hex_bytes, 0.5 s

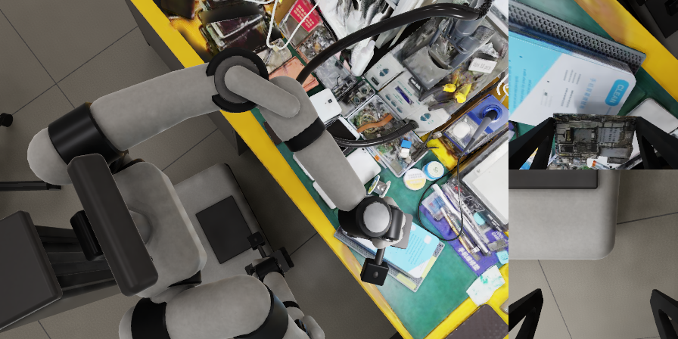R 45 1339 -53, -1 100 1, 89 0 46, 89. L 245 874 49, 2 100 7, -97 0 23, 67. Base. Camera 958, 0 98 19, 100 0 0

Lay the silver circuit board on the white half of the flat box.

80080080080080080001C89A7158D07EC8228094DD800800800
